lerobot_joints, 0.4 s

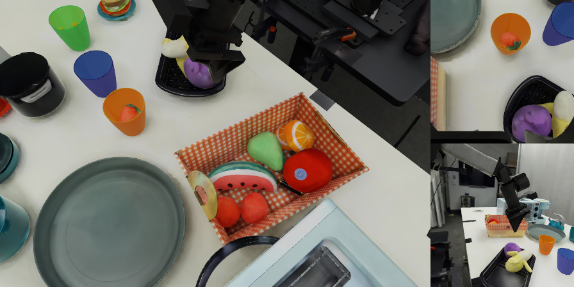R joints -6 115 93 -42 6 9, 448 -54 128, 44 -15 -89, -28 -96 2, 62. Camera 698 233 556, -31 -34 -89, -75 66 1
{"j1.pos": -5.5, "j2.pos": 114.6, "j3.pos": 93.5, "j4.pos": -42.1, "j5.pos": 6.0, "j6.pos": 9.0, "grip.pos": 84}

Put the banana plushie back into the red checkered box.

{"j1.pos": -14.0, "j2.pos": 110.1, "j3.pos": 87.3, "j4.pos": -38.4, "j5.pos": -4.2, "j6.pos": -6.6, "grip.pos": 83}
